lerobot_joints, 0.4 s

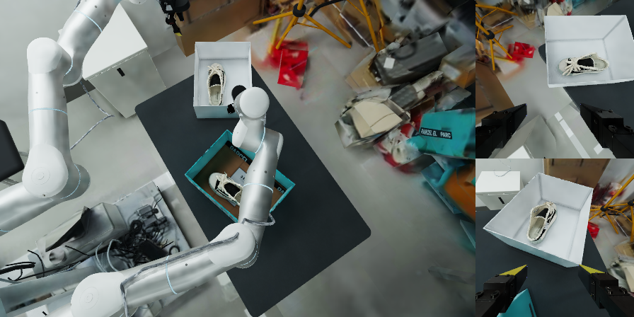R joints -106 14 -2 62 -65 36 51, 903 249 202, 10 41 -91, 99 -16 4, 79. L joints 95 70 -1 37 76 -2 -25, 853 727 265, 11 -14 -98, -54 -84 5, 84. Camera 615 -214 1309, 14 22 -96, 86 -50 0
{"right_j1.pos": -105.9, "right_j2.pos": 13.9, "right_j3.pos": -2.3, "right_j4.pos": 62.4, "right_j5.pos": -64.7, "right_j6.pos": 35.5, "right_j7.pos": 51.5, "right_grip.pos": 94, "left_j1.pos": 95.5, "left_j2.pos": 69.7, "left_j3.pos": -0.9, "left_j4.pos": 37.5, "left_j5.pos": 76.4, "left_j6.pos": -2.0, "left_j7.pos": -25.2, "left_grip.pos": 100}

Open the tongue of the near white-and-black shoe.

{"right_j1.pos": -103.2, "right_j2.pos": 33.6, "right_j3.pos": -3.2, "right_j4.pos": 82.9, "right_j5.pos": -64.2, "right_j6.pos": 31.2, "right_j7.pos": 42.4, "right_grip.pos": 93, "left_j1.pos": 95.5, "left_j2.pos": 69.7, "left_j3.pos": -0.9, "left_j4.pos": 37.5, "left_j5.pos": 76.4, "left_j6.pos": -2.0, "left_j7.pos": -25.2, "left_grip.pos": 100}
